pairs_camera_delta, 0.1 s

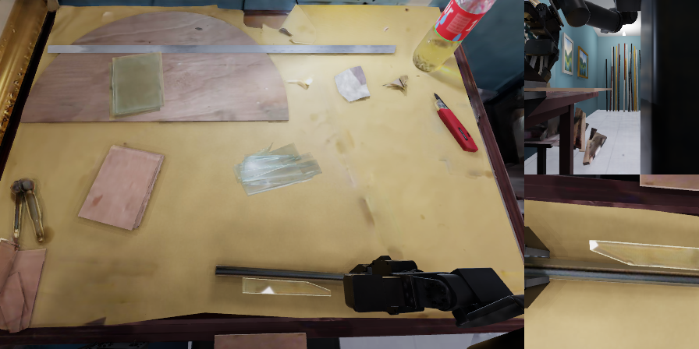R 197 215 511, -28 31 91, -1 -95 32, 19. L -86 370 469, 100 0 2, -2 33 94, 3. Camera 572, 2 -33 -94

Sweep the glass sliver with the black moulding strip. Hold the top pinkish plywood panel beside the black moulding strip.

R: position x=+1 y=+20 z=-7 rotation rx=-0.9 ry=+0.1 rz=-0.3 grip=-4 | L: position x=+0 y=+3 z=+8 grip=-3
